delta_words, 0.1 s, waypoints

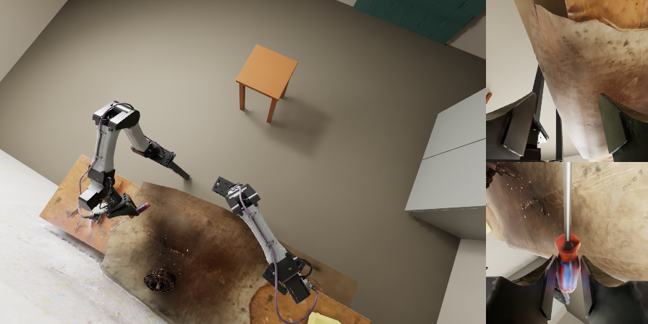R -478 1099 38, 26 73 -63, -46 66 58, 30. L 130 1030 -168, 12 97 -20, -63 -8 -77, 80. Camera 1278, 0 97 23, 100 0 0

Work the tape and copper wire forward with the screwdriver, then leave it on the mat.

R right 60 up 40 near 50 tipnear 12 cw 7 tipright 6 close 30 L left 50 up 30 tipnear 8 cw 23 tipright 5 close 1
